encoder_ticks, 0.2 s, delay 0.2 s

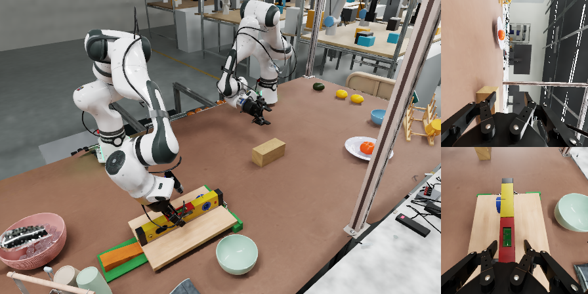R joints 17 31 -28 -113 54 124 -132, 593 -529 78, 4 46 -89, 100 -8 1, 68. L joints -62 29 -16 -148 107 83 95, 341 183 144, 100 -2 1, -1 1 100, 73. Camera 1270 -850 857, -67 51 -55, 61 79 -1
2238,2405,1729,762,2665,3464,551,68,1346,2373,1861,361,3261,2997,3126,73

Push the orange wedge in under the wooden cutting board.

2238,2348,1665,772,2556,3405,589,68,1346,2373,1861,361,3261,2997,3126,72
